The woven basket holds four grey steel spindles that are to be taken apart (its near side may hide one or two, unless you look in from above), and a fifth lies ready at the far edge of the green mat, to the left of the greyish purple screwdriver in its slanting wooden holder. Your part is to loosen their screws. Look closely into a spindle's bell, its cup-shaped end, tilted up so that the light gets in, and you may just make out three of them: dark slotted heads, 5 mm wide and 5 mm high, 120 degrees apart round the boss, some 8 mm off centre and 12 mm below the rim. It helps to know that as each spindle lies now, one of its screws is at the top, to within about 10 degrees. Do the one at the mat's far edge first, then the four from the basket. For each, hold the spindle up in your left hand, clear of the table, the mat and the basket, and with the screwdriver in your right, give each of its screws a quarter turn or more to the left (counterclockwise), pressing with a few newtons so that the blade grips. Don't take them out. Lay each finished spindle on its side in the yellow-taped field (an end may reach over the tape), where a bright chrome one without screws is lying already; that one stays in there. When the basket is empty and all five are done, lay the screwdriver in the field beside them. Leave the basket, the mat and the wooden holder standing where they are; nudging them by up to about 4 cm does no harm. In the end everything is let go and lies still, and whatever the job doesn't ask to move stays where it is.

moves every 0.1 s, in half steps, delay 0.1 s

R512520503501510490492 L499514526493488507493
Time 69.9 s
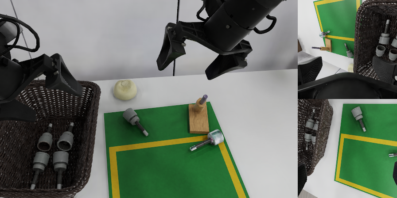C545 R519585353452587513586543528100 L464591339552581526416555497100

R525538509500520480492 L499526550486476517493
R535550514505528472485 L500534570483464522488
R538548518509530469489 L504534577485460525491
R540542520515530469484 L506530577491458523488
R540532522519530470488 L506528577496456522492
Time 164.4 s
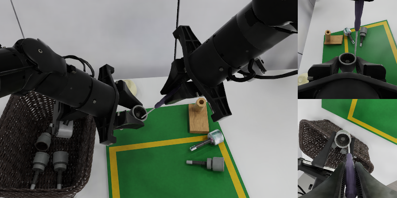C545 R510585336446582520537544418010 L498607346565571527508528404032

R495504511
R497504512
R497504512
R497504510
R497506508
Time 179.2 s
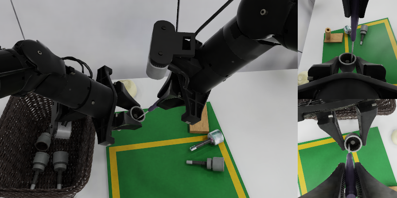C545 R508590339449583521510481598010 L497608346564572527509528404032

R502512502
R513490495502500500491
R523468488504500502491
R526466487
R525470489 L496506502
R517480492 L489516505
R513486495 L485522508
R510488497 L485522508
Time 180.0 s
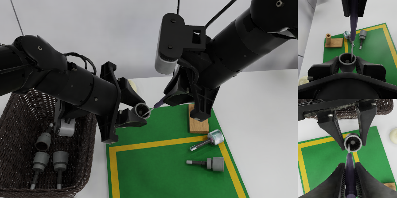C545 R511587338448583522511481598010 L499605345566570527508529405032

R508488497 L485520508
R506484501477540512491 L487518507
R504482502451580523491 L489518505
R501480506430614533491 L492516503
R497476510424624536491 L492516503
R494476513423626538491 L492512503
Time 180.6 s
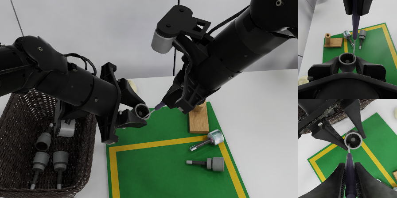C545 R511586337449584519557516581010 L499606345566570526508529404032

R494480513423626538491 L494508503
R494484513423628538491 L498506502
R494486513423628538491 L498504500
R494486513423628538491
R494486515423628538491
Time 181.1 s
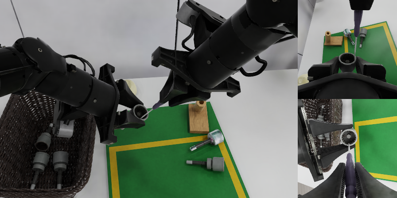C545 R510586336448583518583554488010 L498607346565571527508528404032

R494488515423628538491
R494488515425626538491
R496488516451586527491
R496486514478548516491
R496486514497518508491
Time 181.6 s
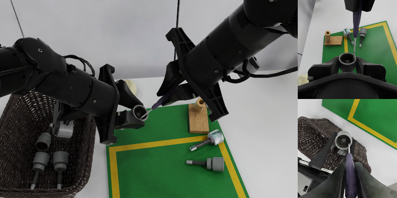C545 R509586336448583519539543419010 L498607346565571526508528404032

R496486514504508504491
R498486514506504503491
R498486514506504503491
R498486514506502503491
R499490512506502503491
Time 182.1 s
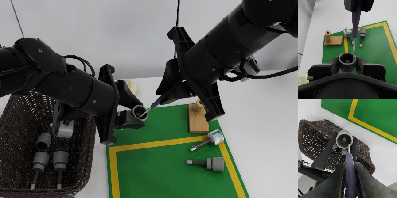C545 R508585337447582520537543418010 L498607346565571527508528404032

R501494508
R502498504
hold
hold
hold
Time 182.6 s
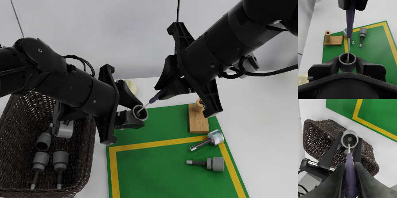C545 R508585338446582522536545418010 L498607346565571527508528404032

R500500500
R496502502
R494504501
R492504503
R490506503
R490508503
R490508501
R492506501
R492504501
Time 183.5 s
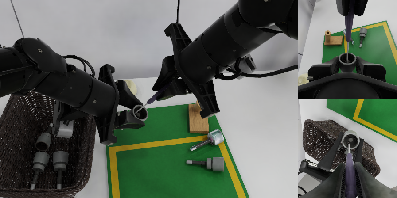C545 R507586339446581522536546419010 L498607346565571527508528404032

R494504499
R496504500
R496504500
R496504500
R496502500
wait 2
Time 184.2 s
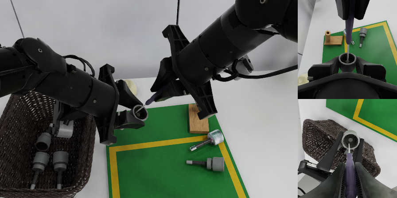C545 R506586339447582522536545418010 L498607346565571527508528404032

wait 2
R498502502
R496506504
R496506502
R498504502
hold
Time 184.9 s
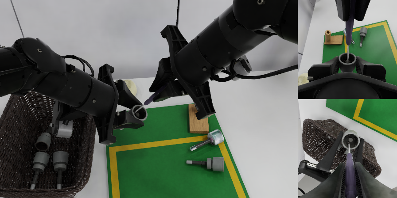C545 R506587339446582522536545418010 L498607346565571527509528404032

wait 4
R500506502498500500491
R498508504
R496510504496498498491
R493512505
R494512503 L504498496
R496514500 L507496495
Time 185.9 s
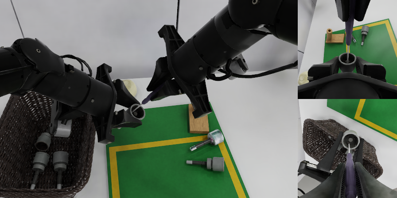C545 R504587340446582522536545418010 L496608347564571528510529405032

R498512500 L509496495
R498510500 L509494495
R498510498 L509494495
R498510498 L509494495
R498510500 L509494495
R498510500 L506494497
R500510498 L506496497
R500508498 L506494497
R500508498 L506494497
R500508498524460486491 L506496497
R500508496551420475491 L506496497
R500508496570388467491 L504496496
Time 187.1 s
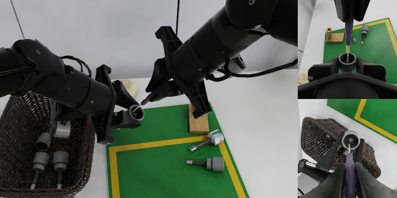C545 R504588340447582521551550430010 L496608347564572528509529405032

R500510496578376464491 L504496496
R502510496580374465491 L504496496
R502510498580372465491 L504496496
R504510498580374465491 L504496496
R502510498580374465491 L504496498
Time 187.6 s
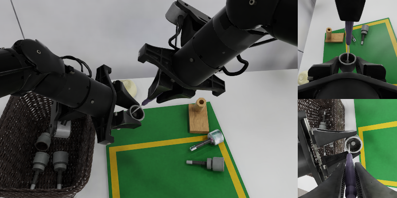C545 R505588340448583520585547526010 L496608347564572528509529405032

R502510500580374465491 L502496498
R502510500580374467491 L502496498
R502510502580374467491 L502496498
R500510502580374467491 L502496498
R500508500553416478491
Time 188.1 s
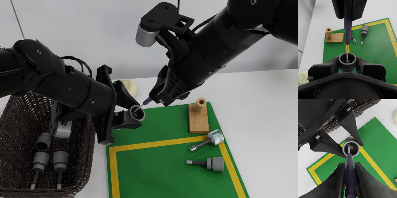C545 R506588341449583521523489597010 L497608347564572528509528405032

R500508500527456489491
R498508500506488497491
R498510500
R498508500
R498508500
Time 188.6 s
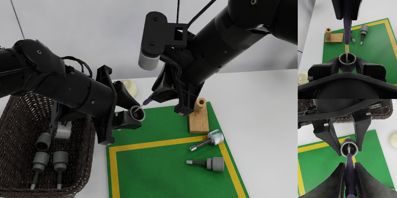C545 R506588341449584521510482598010 L497608346564572527509528404032

R498508500
R498510500
R513488493
R528468487
R538450482
R545434479 L495500506
R557428476499498508491 L487508511
R567426473498496514491 L478520516500494504490
R564430471498494516491 L474526515499494506490
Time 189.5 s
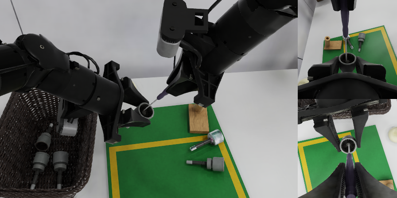C545 R515580339448583519511484598010 L501604344567569526507529404032

R558440468501492526491 L502540500498506514490
R556450468502492534491 L530554487499518524490
R539464472503492528491 L532548487498518520490
R535464476507494531491 L545548479499522524490
R535458478512496536491 L549550473499526528490
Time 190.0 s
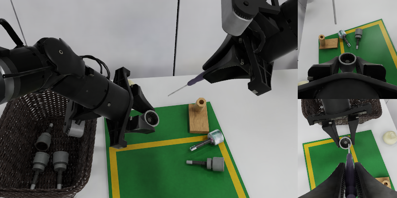C545 R525573337435573519512485598010 L505610344562575521497529404032

R540452480520500538491 L558556468502528534490
R540446484524500539491 L560560464502530536490
R540442488528504537491 L556562466506528539490
R539440490530506536491 L553560472510526539490
R522454486521502526491 L551558473514524540490
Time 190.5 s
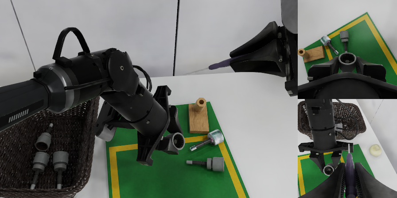C545 R535566338421553532522475594010 L518619337547588512470528409032

R506466483514498516491 L549554477518522540490
R498476482507496509491 L549550479522518541490
R494482479503496506491 L548546483524516539490
R496482481504496504491 L548544485528514537490
R494482481502496504491 L546542487528512535490
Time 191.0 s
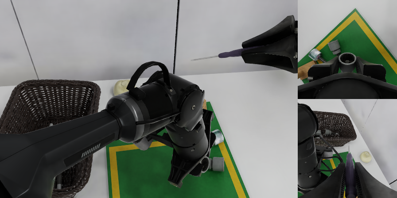C545 R537564338419547535524471593010 L530628332526595519450530419032

R496486485 L529534493521508526490
R497492490 L514538500512504519490
R499496494 L504540504506502515490
R498498496 L497542508504500515490
L500540502503502512490
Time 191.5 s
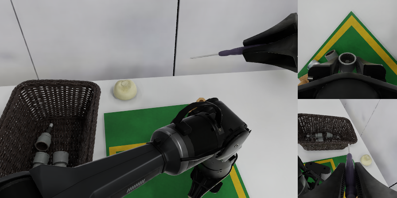C545 R536562337418545535523470593010 L535635331516595526443531424032

L500534500503502510490
L498522500503502508490
L498518502503500506490
L496518504501500506490
L496522504501500506490
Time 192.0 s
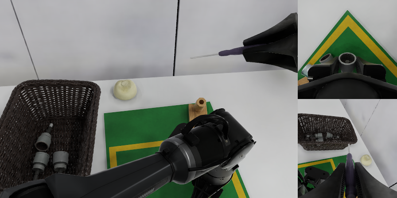C545 R536562337418545535523470593010 L535639330513596526442529424032

L496526504501500506490
L494524501501500506490
L496518504501500506490
L496510504
L496510504
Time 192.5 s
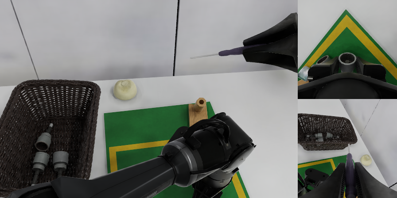C545 R536562337418545535523470593010 L535641330512596525442528423032

L494510501
L494510501
L496508502
L496508500
L496506500
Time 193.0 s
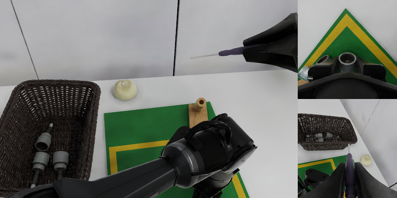C545 R536562337418545535523470593010 L535641330511596526441528424032

L496506500
L498506500
L498504500
L498504500
L498504500
L498504500
L498504500
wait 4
L498502500500500500514
L498502500500500500511
L498502500500500500509
L502496502
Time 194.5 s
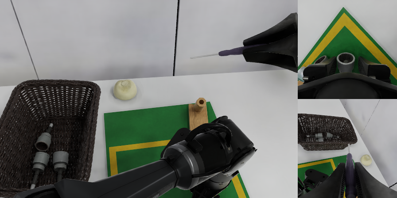C545 R536562337418545535523470593010 L534643330510596526441526424042

L502492502
L502494502
L499470506502502496500
L497446508507502493500
L479432524509506495500
L468424539512512497500
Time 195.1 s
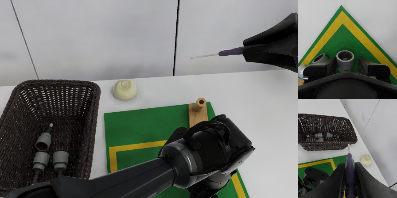C545 R536562337418545535523470593010 L532639330510596526441527424042

L463430544514516500500
L452440551514518504500
L446448552513518507500
L440450552513520509500
L460458538511516505500
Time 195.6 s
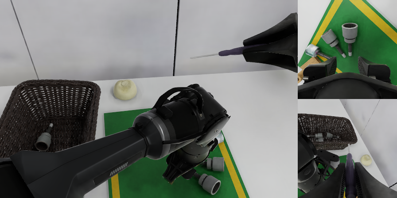C545 R536562337418545535523470593010 L521630339509595530433528432042

L458458536511518507500
L451454539511518507500
L439450544511520509500
L456456535511516505500
R492510503492498497491 L450458535511516507500
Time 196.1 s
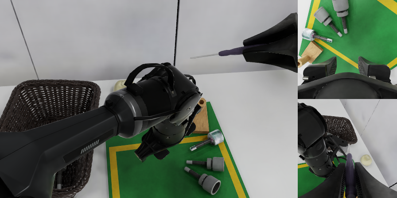C545 R536562337418545535523470593010 L509624346506594533424526440042

R483520508485498494491 L444458532511518511500
R478528514477500489491 L436456533511522513500
R484528514481502492491 L453460529509518509500
R486530521481504490491 L449462529507518509500
R481532528481506486491 L439462527507518511500
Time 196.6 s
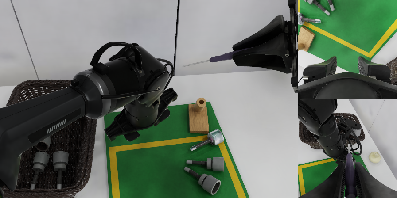C545 R532564337419552528520480596010 L498619351502594535417521449042

R476536534480508484491 L429462526506522515500
R486530533485510486491 L447466522507518511500
R484532538487514487491 L443468522507518513505
R479532544490516485491 L436468519504520515505
R472536551488518483491 L425468520504522519500
